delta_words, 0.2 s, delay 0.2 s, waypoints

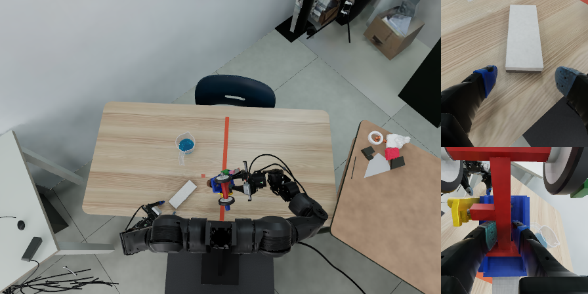R 23 1106 253, -98 18 -5, -14 -54 83, 14. L -248 1291 180, 61 41 67, 74 0 -67, 64. Camera 1324, -1 94 35, 100 1 0

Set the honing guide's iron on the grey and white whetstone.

R left 2 up 23 away 3 tipaway 5 ccw 7 tipleft 5 close 14 L right 0 tipaway 0 open 1
